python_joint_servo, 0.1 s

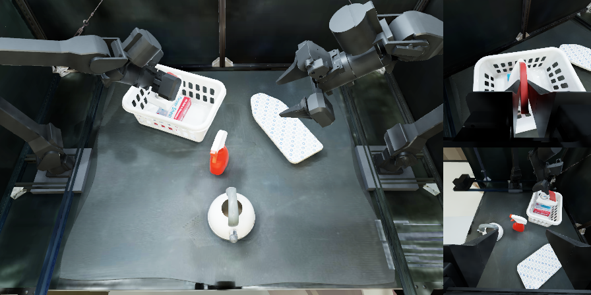R joints -1 69 73 -44 1 -1, 12 -123 302, 4 77 -64, 100 -3 2, 86. L joints 22 78 57 -33 -22 -29, 194 175 168, 55 -35 -76, -53 -85 2, 8. Camera -420 12 777, 54 0 -84, -1 -100 0
right.servo_j([-0.010, 1.206, 1.281, -0.774, 0.025, -0.015])
right.gripper.move(0.086)
left.servo_j([0.383, 1.365, 0.993, -0.580, -0.378, -0.500])
left.gripper.move(0.008)

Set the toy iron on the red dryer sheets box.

left.servo_j([0.383, 1.370, 0.977, -0.562, -0.377, -0.501])
left.gripper.move(0.000)
